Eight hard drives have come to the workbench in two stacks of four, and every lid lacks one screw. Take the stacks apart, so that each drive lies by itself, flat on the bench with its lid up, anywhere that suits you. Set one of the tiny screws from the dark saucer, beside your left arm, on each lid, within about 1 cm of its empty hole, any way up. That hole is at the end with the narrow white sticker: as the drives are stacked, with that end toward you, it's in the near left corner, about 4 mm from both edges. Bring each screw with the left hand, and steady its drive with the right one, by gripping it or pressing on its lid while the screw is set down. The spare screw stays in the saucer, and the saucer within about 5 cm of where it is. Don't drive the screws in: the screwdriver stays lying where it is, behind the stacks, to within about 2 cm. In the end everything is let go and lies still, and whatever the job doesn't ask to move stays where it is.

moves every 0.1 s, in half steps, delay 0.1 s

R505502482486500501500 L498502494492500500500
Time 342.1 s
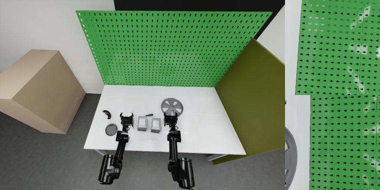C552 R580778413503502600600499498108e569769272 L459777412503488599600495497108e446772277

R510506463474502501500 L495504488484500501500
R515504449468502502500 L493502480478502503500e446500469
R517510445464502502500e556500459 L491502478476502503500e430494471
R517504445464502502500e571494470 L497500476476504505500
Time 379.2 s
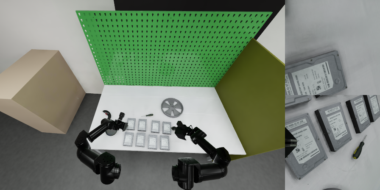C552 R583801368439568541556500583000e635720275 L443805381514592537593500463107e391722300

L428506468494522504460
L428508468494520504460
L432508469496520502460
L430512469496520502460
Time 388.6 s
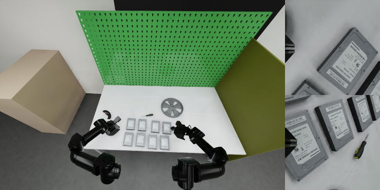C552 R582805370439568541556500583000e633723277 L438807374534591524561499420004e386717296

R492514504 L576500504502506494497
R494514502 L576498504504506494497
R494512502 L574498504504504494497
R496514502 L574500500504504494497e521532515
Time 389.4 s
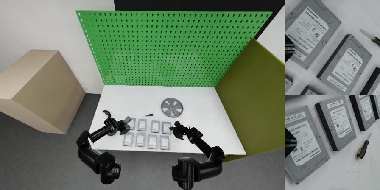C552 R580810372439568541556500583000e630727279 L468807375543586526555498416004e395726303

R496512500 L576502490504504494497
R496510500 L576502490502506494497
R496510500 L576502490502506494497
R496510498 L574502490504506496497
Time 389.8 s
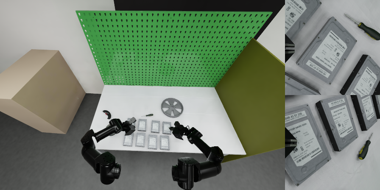C552 R580811372439568541556500583000e630728279 L484807374548584527552498415004e400731307

R496510498 L572502490502504496497
R498508498 L574502490502504494497
R498506498 L574502490504506494497
R498506498 L574502490504506494497
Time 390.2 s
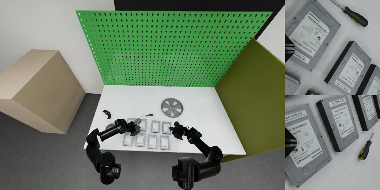C552 R579812372439568541556500583000e629729279 L498806372552581527549498413004e407735311

R500506498 L574504490502504496497
R500504500 L574504490502504496497
R500504500 L574504490502506494497e544532508
R498504498 L572504490504506494497e546532506
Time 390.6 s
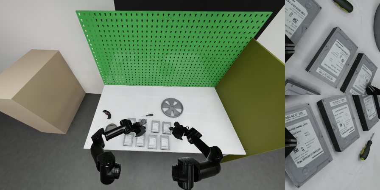C552 R580813372439568541556500583000e629729280 L513806371556578527546498411004e416740314

L574504488502504494497
L574502490502504496497
L574502492504504496497
L574502490504506494497
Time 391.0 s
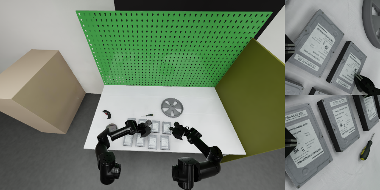C552 R580813372439568541556500583000e629729280 L528806370559576527543498410004e425745316

L574502490504506494497
R500502500 L572504488504504496497
R500504500 L571504486504504496497
L571504480502506496497
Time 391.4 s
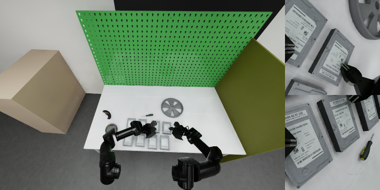C552 R579813372439568541556500583000e629729280 L543806368564572527540499409004e435747317

L567504479502504496497
L543504484
L533508484502502498497
L531510486502502498497
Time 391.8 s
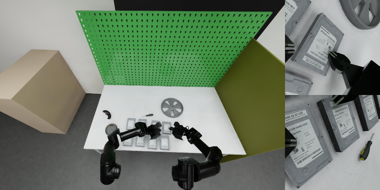C552 R579813372439568541556500583000e629729280 L553806366566570527539500408004e443749317

L533508482
R500504500 L527508485500502498497
R500504500 L516506491
R500504498 L510512494
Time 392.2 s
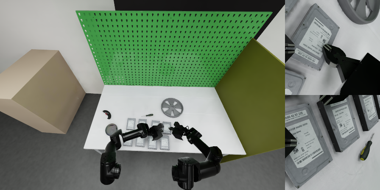C552 R579813372439568541556500583000e629729280 L559807363567569527537499407004e447750317

R500504498 L510514495502502500497
R500504500 L510516494
R500504500 L510516494
R500504498 L510516494
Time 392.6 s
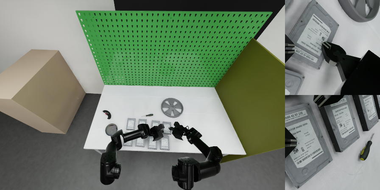C552 R579813372439568541556500583000e629729280 L560809363568568527537500407004e448751316

R500504498 L512514493
R500504498 L506512496
R500504498 L502506496
R500504500 L500504496
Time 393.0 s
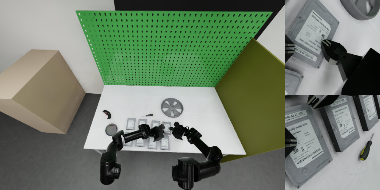C552 R579813372439568541556500583000e629729280 L562810363568568527537500407004e450751316

R500504498 L500504496
R500504498 L500504496
R500504498 L500504498
R500504498
R500504498
R500504498
R500504498
R500504498
R500504498
R500504498
R500504498
R500506498 L502502502
R500506498 L504504504
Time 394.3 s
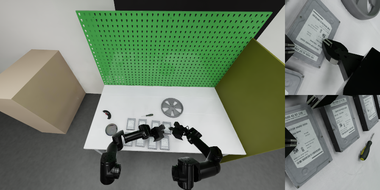C552 R579813372439568541556500583000e629729280 L562811362568569527537500407004e451752316

R500506498 L502506504
R500506498 L500506502
R500506498 L500504502
R500506498 L500504500
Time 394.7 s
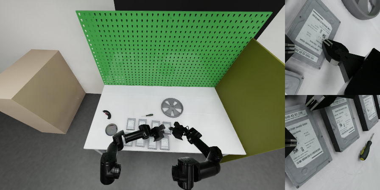C552 R579813372439568541556500583000e629729280 L562812363568569527537500407004e451752316

R500506498 L500502500500502498514
R500506498 L500502500500502500508
R500506498 L496502502500500500505
R500506498
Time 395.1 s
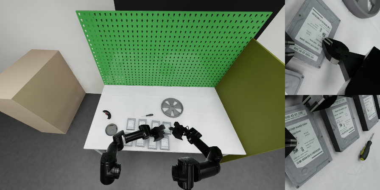C552 R579813372439568541556500583000e629729280 L563812363568568526536499407011e451751316

R500506498 L498492502e495490510
R500506498 L498484500e493486512
R500506498 L476474503500492502500
R500506498 L454472504496482502500
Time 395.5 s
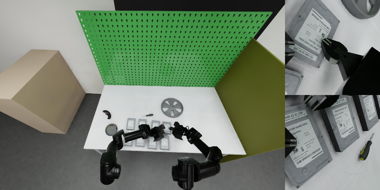C552 R579813372439568541556500583000e629729279 L561810363567569527538499408011e448751316

R506484494 L438476503492476500500
R510462492 L432484501492472498500
R523452487 L426494502492472500500
R537450488 L426500498490472501500
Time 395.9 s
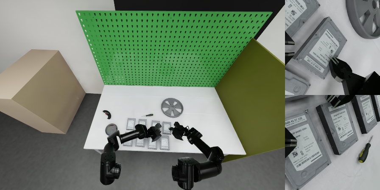C552 R580808370439568540555501583000e631726278 L547807363560571536555495417011e439753313

R530470492 L426500500492470500500
R516488499 L426500500492472500500
R504494502 L426502498490472501500
R502494502 L424502500490470501500
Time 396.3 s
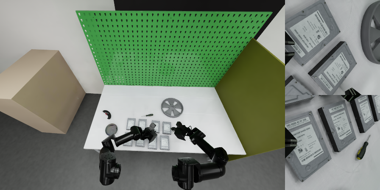C552 R583805369439569540556501583000e633723276 L532806364551574544572491431011e429755306

R502496502 L442502499492478498500
L440502501494478498500
L432500501492472500500
L440502499494476500500
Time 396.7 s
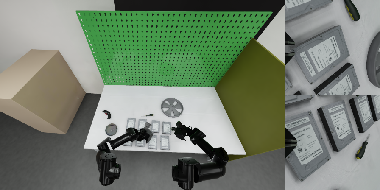C552 R583805369439568540556500583000e633722276 L519807364542577548583488446011e422756300

L442500499494476500500
L432500499492472500500
L440500501494478500500
L438502501494478500500e478504465
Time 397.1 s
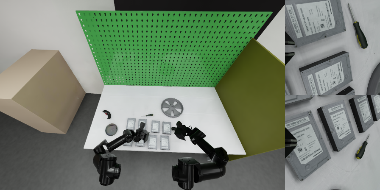C552 R583805369439568540556500583000e633722276 L507807364533579551591487462011e416757294

L432502499492472500500e478506461
L440502499492476500500
L440502499492478500500
L430500502492472500500
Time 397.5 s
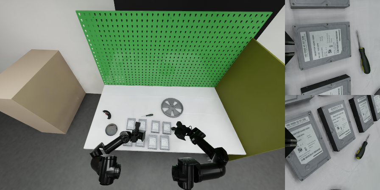C552 R583805369439568540556500583000e633722276 L495807364524582551597486479011e412757288

L438500501494476500500
L440502499494476500500
L432500499492472502500
L440500501494478502500
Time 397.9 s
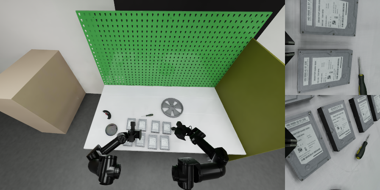C552 R583805369439568540556500583000e633722276 L481807364513585550599486499011e408755283

L440500501494478500500
L430502500492472500500
L438500501494476502500
L440500501494478500500
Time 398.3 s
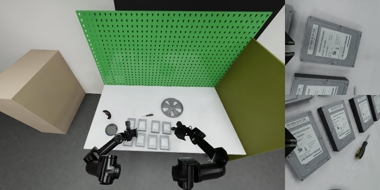C552 R583805369439568540556500583000e633722276 L469807364503588548598488516011e404754280

L432500501494474500500
L436500501494476502500
L440500499494476500500
L432500499494472500500
